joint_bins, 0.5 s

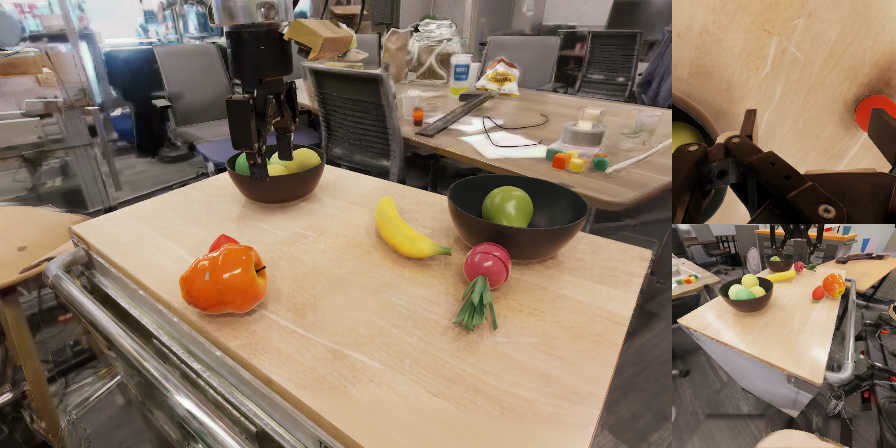R joints -3 5 5 -123 -4 127 -110, 545 3 107, -1 -3 -100, -92 -39 3, 79. Camera 207 -385 292, 68 57 -47, 63 -78 -3

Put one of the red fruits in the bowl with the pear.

123 95 118 87 129 136 106 254
